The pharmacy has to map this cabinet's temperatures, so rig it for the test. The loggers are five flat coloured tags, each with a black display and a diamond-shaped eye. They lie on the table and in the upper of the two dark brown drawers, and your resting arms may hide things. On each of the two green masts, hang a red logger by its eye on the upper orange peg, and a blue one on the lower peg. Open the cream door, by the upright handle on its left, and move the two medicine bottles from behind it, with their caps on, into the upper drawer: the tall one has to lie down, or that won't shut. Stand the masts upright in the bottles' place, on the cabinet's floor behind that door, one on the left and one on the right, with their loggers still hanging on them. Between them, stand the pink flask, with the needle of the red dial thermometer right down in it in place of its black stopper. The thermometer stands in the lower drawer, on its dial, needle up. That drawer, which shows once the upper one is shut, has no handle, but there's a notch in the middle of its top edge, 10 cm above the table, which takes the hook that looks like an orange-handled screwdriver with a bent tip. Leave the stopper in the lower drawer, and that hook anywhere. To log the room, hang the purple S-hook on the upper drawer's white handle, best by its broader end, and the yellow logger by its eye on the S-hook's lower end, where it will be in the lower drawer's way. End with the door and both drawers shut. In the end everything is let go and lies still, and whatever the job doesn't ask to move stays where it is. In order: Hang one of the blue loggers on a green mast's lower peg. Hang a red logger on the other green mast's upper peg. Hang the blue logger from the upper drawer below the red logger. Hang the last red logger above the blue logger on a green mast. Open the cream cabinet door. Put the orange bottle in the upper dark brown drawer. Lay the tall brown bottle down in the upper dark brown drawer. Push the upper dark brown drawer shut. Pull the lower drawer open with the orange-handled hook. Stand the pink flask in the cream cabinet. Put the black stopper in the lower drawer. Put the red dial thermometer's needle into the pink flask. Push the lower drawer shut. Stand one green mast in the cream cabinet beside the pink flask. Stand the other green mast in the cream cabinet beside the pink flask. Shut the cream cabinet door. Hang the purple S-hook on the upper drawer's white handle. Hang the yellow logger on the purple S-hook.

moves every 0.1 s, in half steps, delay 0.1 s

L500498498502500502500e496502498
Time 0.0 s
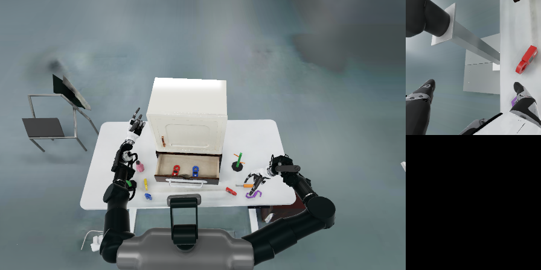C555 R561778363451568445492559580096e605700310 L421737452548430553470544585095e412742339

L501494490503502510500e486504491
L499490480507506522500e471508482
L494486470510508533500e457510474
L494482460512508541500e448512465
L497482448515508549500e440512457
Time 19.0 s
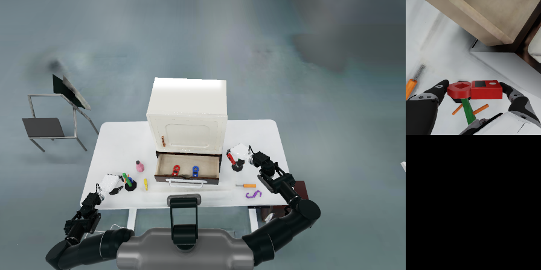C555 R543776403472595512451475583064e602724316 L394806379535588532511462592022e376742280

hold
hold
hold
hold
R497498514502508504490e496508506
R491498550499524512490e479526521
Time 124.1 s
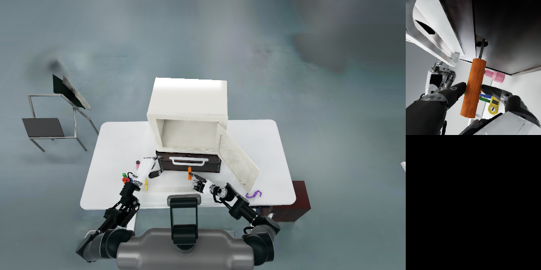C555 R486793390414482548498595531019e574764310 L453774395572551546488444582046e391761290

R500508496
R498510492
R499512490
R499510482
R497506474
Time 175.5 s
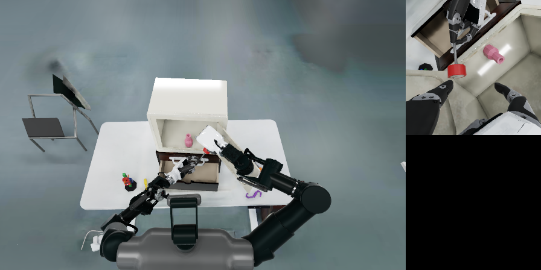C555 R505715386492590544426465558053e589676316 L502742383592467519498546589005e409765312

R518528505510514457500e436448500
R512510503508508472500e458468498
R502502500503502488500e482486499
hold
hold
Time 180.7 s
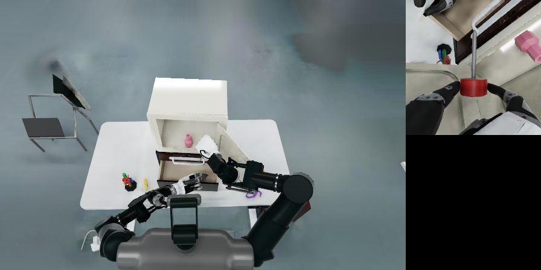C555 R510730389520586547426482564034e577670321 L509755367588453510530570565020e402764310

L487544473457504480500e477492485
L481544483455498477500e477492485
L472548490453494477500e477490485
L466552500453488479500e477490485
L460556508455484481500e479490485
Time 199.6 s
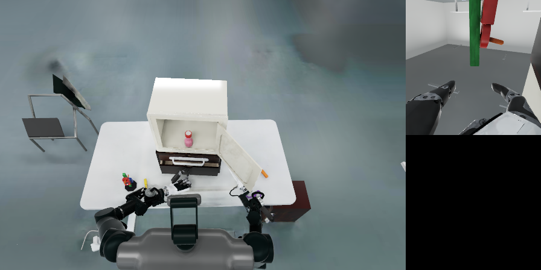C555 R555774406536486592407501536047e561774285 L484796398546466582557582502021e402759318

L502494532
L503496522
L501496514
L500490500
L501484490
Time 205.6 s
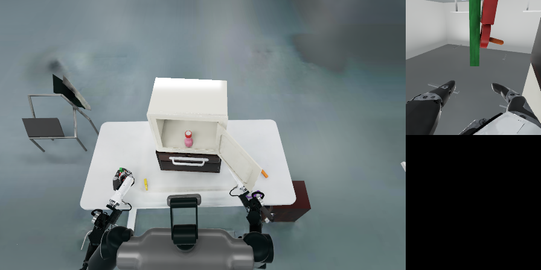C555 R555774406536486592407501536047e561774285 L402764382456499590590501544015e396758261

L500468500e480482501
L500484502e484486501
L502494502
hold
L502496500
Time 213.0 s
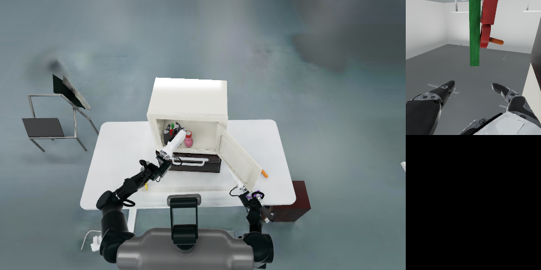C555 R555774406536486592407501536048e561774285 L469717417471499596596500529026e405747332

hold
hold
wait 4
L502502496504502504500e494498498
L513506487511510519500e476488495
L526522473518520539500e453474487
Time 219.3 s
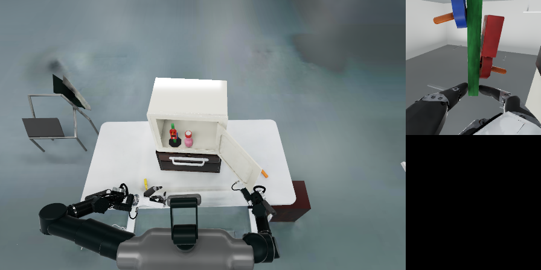C555 R558773414536487592407501537013e573770292 L455783362546533582550567445027e372714306

hold
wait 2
R494502492500500496492e504500492
R474504464503498490492e516496469
R448508427503496484492e529490442
R434510398501494484492e536482422
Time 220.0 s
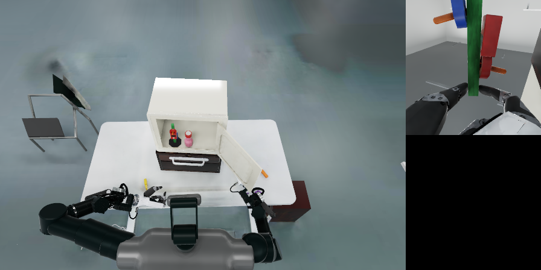C555 R553773409535483592407504536013e575769289 L455783362546533582550567445027e372714306

R432510386501492490492e537476420
R442506393498494496492e532474430
R466504426e521480453
R488502467e509490480
R498504492
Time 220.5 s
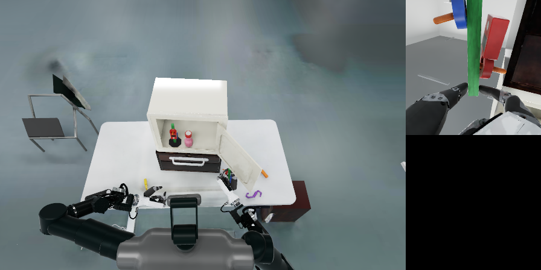C555 R540774386530482594406509532013e582764274 L455783362546533582550567445027e372714306

hold
hold
hold
hold
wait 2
R474488503500494504492e501502510
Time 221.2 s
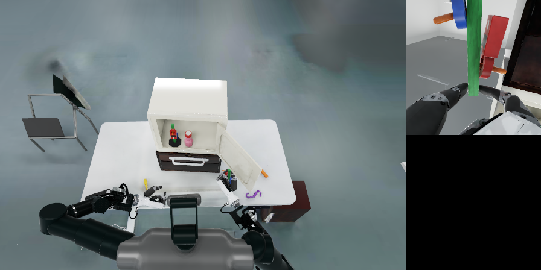C555 R540774386530482594406510532013e583764274 L455783362546533582550567445027e372714306

R406456503497478514492e500506536
R330410491495458524492e496510566
R282376458497442524492e493510586
R280370420497434518492e491504592
R321388402499440512492e489498582
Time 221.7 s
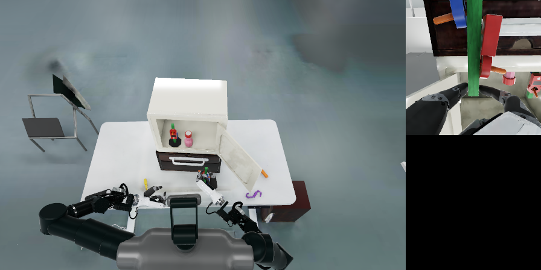C555 R503759379499492600400497499013e582765285 L455783362546533582550567445027e372714306

R392424424502460506492e493496556
R458464468504484502492e497498526
R490486495
R498496500
hold
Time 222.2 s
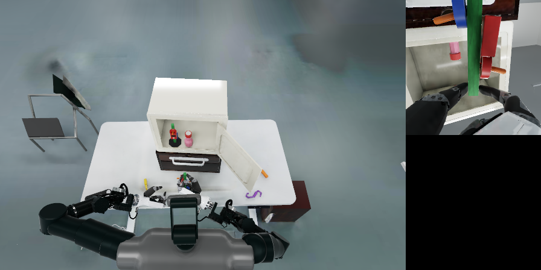C555 R484747367477491597403494476013e581765296 L455783362546533582550567445027e372714306

hold
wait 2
R501486516504504498492e495500516
R511454551512518493492e487496547
R523408583521534491492e473488583
R531364590526540495492e462478606
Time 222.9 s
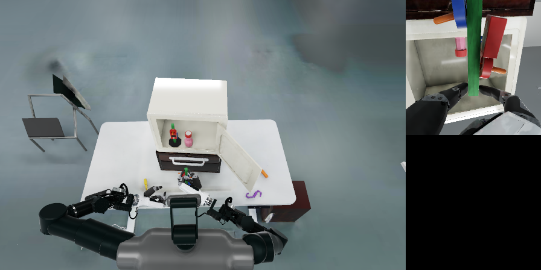C555 R486743374486488598401499486013e579764301 L455783362546533582550567445027e372714306

R532348574524538503492e458466610
R525362547518532509492e461462596
R513404521512518509492e470470564
R500454504506504504492e486484527
R498486500
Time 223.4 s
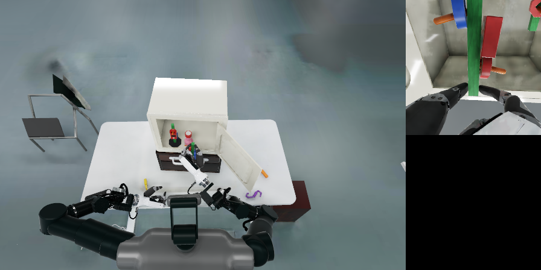C555 R493715388514475596401496513013e571758321 L455783362546533582550567445027e372714306

R500496500
hold
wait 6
R505496514500504500492e492502504
R517488553500516498492e471504510
R533486596496526498492e447506519
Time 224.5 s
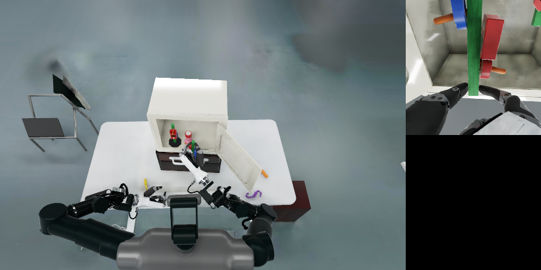C555 R495713391517475595401496516013e569758323 L455783362546533582550567445027e372714306

R544494617490530499492e431506520
R546512615484530501492e427504520
R535526594480524501492e433500516
R515524557484512501492e453500509
R499512522492502502492e478500505
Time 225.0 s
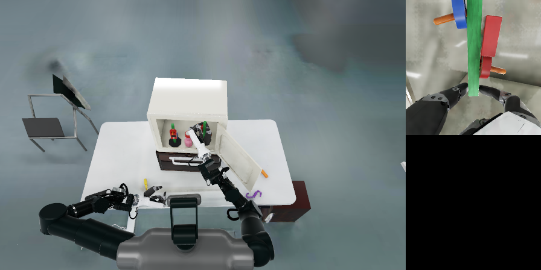C555 R507715417540485591408500540013e556759327 L455783362546533582550567445027e372714306

R496504504
hold
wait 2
R498526504e504508492
R499572512498498498492e517520475
R505592512e522524469
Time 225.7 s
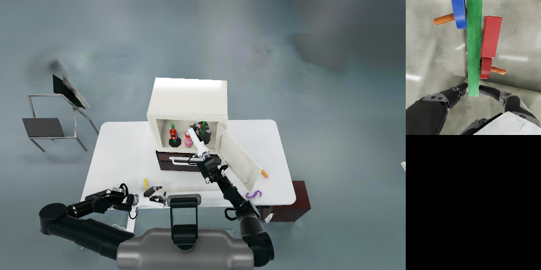C555 R506718419539486591408500539013e554759326 L455783362546533582550567445027e372714306

R510560509e513514481
R506520502
R502504500
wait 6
R500502500500500500525
R500502500498500500525
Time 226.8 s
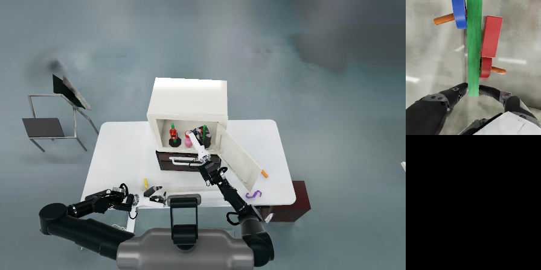C555 R507728420539487591408502540014e556762323 L455783362546533582550567445027e372714306

R500502500498500500516
R500500500500500500505
hold
hold
hold
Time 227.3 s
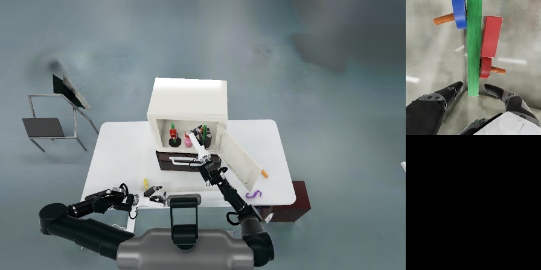C555 R507728420539487591408502539028e557762322 L455783362546533582550567445027e372714306

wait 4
R495500488506498496500e506504492
R473498448525492485500e526516471
R444502395543480474500e545526446
R426512354547470475500e554530429
R428518346539468482500e550524431
R452516385525476491500e533514450
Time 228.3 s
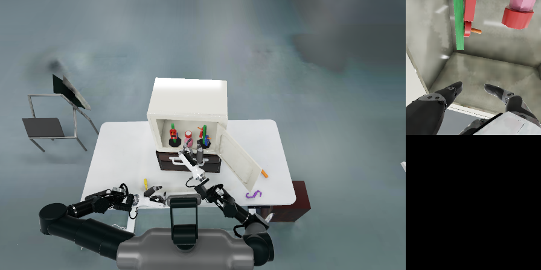C555 R492726396519453586403507524028e564766313 L455783362546533582550567445027e372714306

R487510453508490498500e515506477
R500506492
hold
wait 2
R512514505502504492500e510498495
R543554518508514472500e535494482
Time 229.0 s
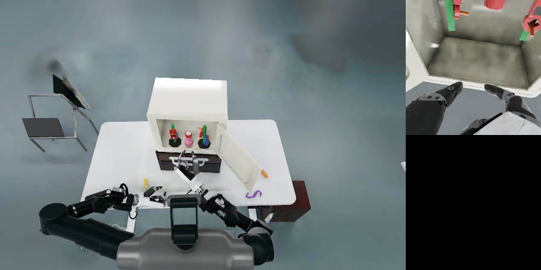C555 R488728386511446584402508518028e569767307 L455783362546533582550567445027e372714306

R584610531513524447500e568484466
R618656531514526425500e591470451
R643680518513524407500e599456441
R656686499507516402500e598444439
R653674480501506408500e585438445
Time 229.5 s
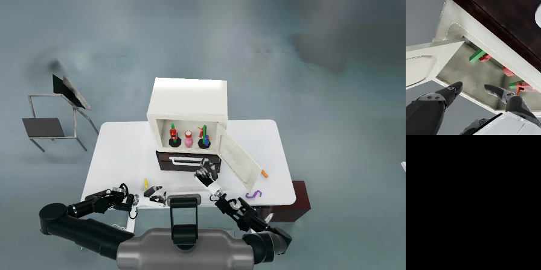C555 R513759391489434575426556538028e585761298 L455783362546533582550567445027e372714306

R636640471498502424500e565442456
R591586477497500452500e540460472
R541536488497500480500e517482487
R510508497
hold
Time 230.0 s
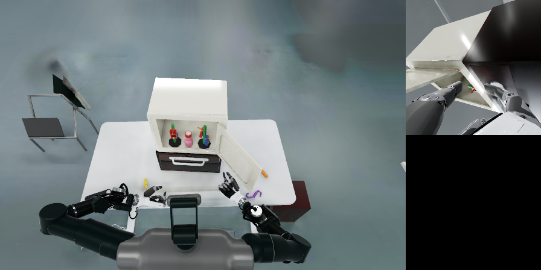C555 R535783386462446575459583539028e598751290 L455783362546533582550567445027e372714306

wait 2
R514478505510496493500e508490498
R544424508533488478500e526464495
R570372502556474457500e544434492
R573356480568462438500e553410491
R560382457562456425500e547402489
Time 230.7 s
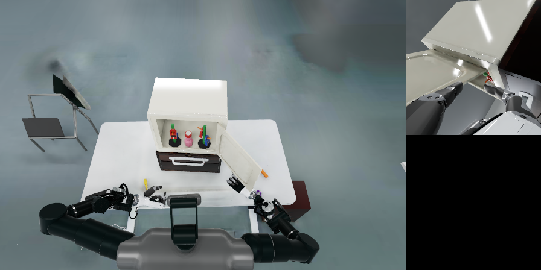C555 R543763386440437549469575558028e603744289 L455783362546533582550567445027e372714306

R545424450546460426500e535412490
R530464464525474447500e520438493
R515492485507490476500e508472496
R506500496500498494500
hold
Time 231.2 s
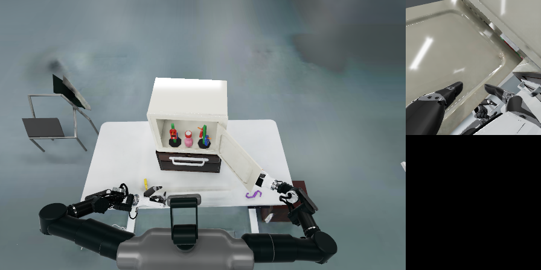C555 R551749377409461515484566573028e609728287 L455783362546533582550567445027e372714306

hold
hold
hold
R496500498500500500484
R490500493500500500484
R483500487500500500492
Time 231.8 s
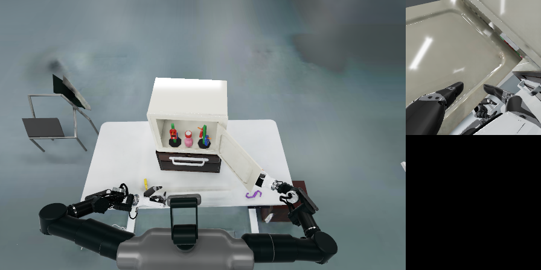C555 R550749377409461515484566573021e609728287 L455783362546533582550567445027e372714306

R479500483
R481500483
R481498481498498502500
R479496479496498504500
R479494479494498506500
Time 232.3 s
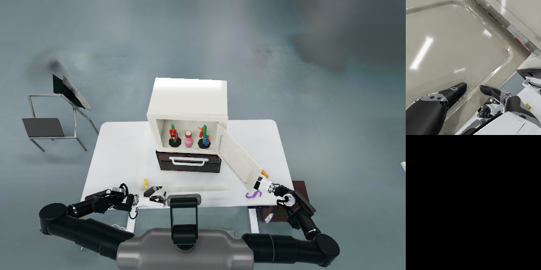C555 R546748373409460515483567572016e610726284 L455783362546533582550567445028e372714306

R479494479494498504500
R483496481496498502500
R481496483494498504500
R477494483492498506500
R475494481492498508500
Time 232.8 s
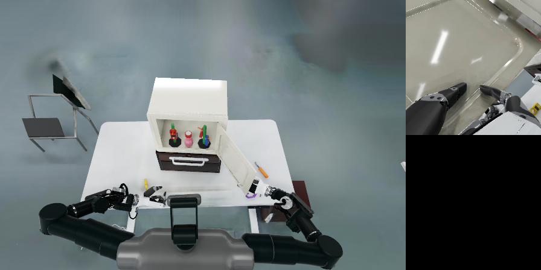C555 R541747369411458516479570568016e610723283 L455783362546533582550567445028e372714306

R475496481492498508500
R475496481492498506500
R477496483492498506500
R475498487492496506500
R473500488490496507500
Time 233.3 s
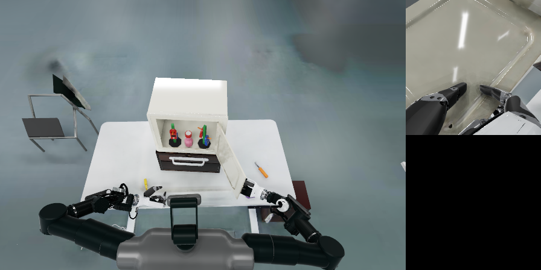C555 R535746364413454518474573563016e611721282 L455783362546533582550567445028e372714306

R468496490492496508500
R468496490492496508500
R468494490491496510500
R468494490493496510500
R474496493496496506500
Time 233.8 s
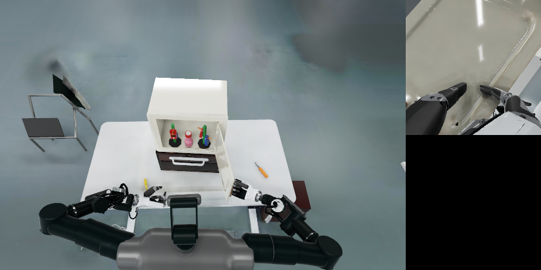C555 R529746362415450520468577556016e610724283 L455783362546533582550567445028e372714306

R474496497494498506500
R470496498492498506500
R468496498492496508500
R468494498492496508500
R466494500492496508500
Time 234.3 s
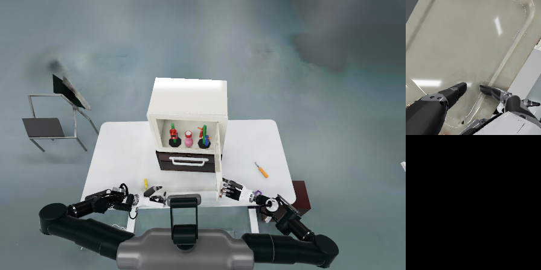C555 R522746362417448522464579549016e609728284 L455783362546533582550567445028e372714306

R466494498492496508500
R474494499496498506500
R474494501494498506500
R470496504492498506500
R466494504492498506500
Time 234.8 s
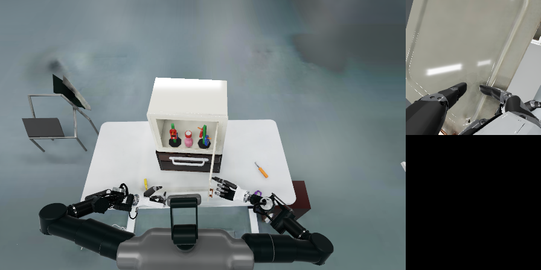C555 R516746362420446525459581542016e608733287 L455783362546533582550567445028e372714306

R466492504490498505500e493512524
R468492504490498505500e493510526
R470490506494498504500
R476492505496498504500
R476492507494500504500
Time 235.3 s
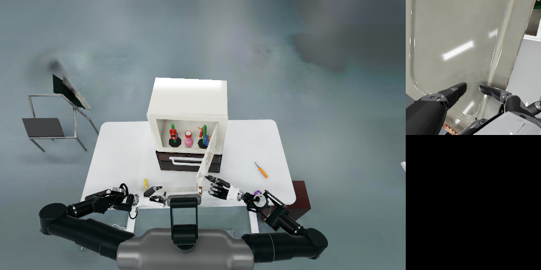C555 R509746364421446530456583534016e606736292 L455783362546533582550567445028e372714306

R473494509490500505500
R469492510490498505500
R469494512490498505500
R469494512490500505500
R469494512490500503500
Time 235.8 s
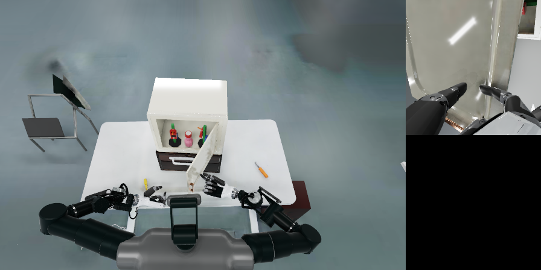C555 R503745367423447535454585526016e603741297 L455783362546533582550567445028e372714306

R478494507
R479492509496500504500
R477496515492500506500
R473494517490500505500
R473494517490500505500
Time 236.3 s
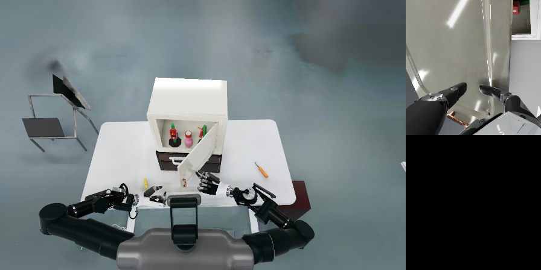C555 R497745370425448540451585519016e599745302 L455783362546533582550567445028e372714306

R471494516492500506500
R471494516492500506500
R479494511494500504500
R481494511496500504500
R479494517494500506500
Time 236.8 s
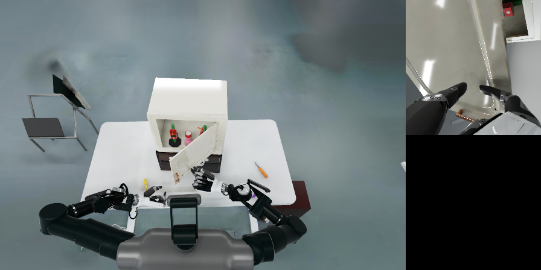C555 R492744374427448544448585513016e595748308 L455783362546533582550567445028e372714306

R475492519494500508500
R473492519494502506500e482500529
R473492517492502506500e484496531
R475488519496500506500
R479492515496500504500
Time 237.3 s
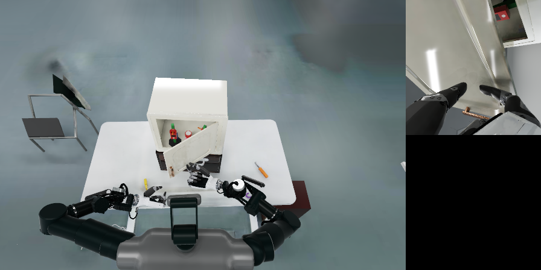C555 R487743378430448549444582508016e590750313 L455783362546533582550567445028e372714306

R481492513496500504500
R479490517498502506500
R477490521498502506500
R475488519496502508500e482494527
R475488519496502506500e484490527
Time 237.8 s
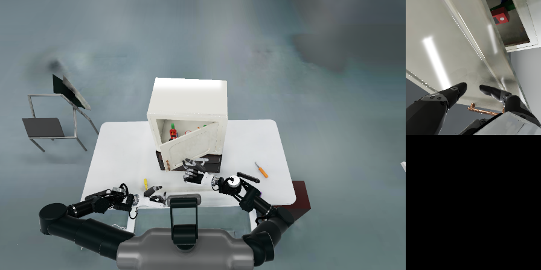C555 R482742383433447553440580505016e585751317 L455783362546533582550567445028e372714306

R479486521498502506500
R481490515
R483492515498502504500
R481490519498502506500
R479490521498502506500e483492523
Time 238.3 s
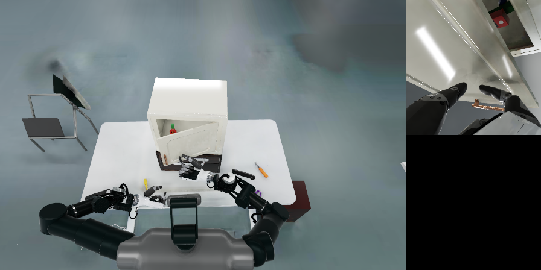C555 R478740388437446556437578504016e581751322 L455783362546533582550567445028e372714306

R479488521498502506500e483490523
R481486523498502506500
R483488517
R483490517498500506500
R481492521498502506500
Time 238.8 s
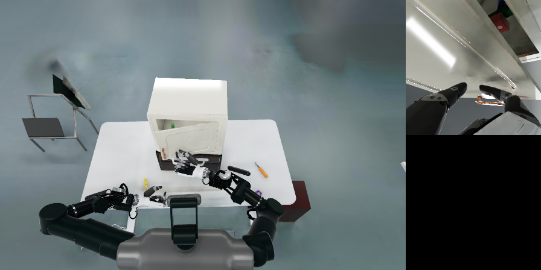C555 R474739393441445559434575503016e576750326 L455783362546533582550567445028e372714306

R479492523498502506500
R479490523498500506500
R485492513
R485494513500500504500
R481496519500502506500
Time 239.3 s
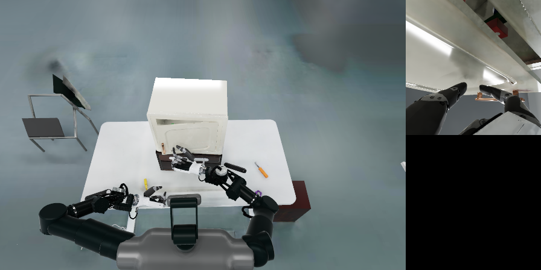C555 R471738398444444561431572502016e571751329 L455783362546533582550567445028e372714306

R477496521498502506500
R481496513
R481496513500500504500e485488515
R481498517e483486517
R483496517500500502500
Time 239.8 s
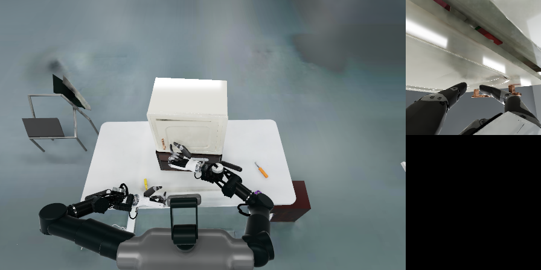C555 R467738403447443563428569502016e567750332 L455783362546533582550567445028e372714306

R483496511500500504500
R486498507
R488490497
R493482490
R495468480e514484507
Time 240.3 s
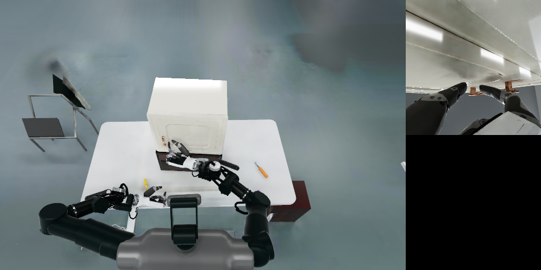C555 R464737405449442563427568502016e564749333 L455783362546533582550567445028e372714306

R497458474e518480507
R499460478
R499472484
R498486492
R498494496
